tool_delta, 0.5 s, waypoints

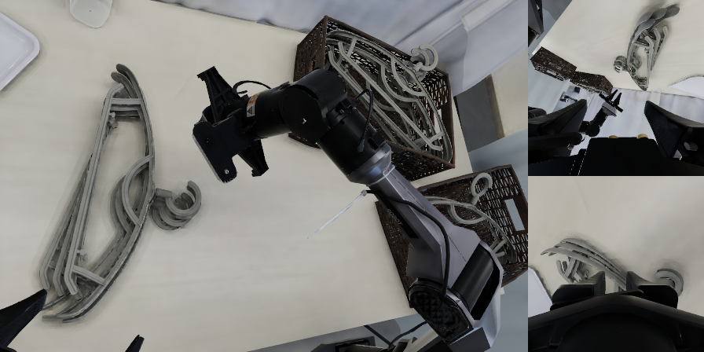R 169 529 249, -23 96 18, 65 29 -70, 26. L 25 438 -27, 51 57 65, -86 28 43, 99. Camera 684, 43 85 31, 89 -45 0

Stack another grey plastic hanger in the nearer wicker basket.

R389508560494498433501 L500500500500500500501
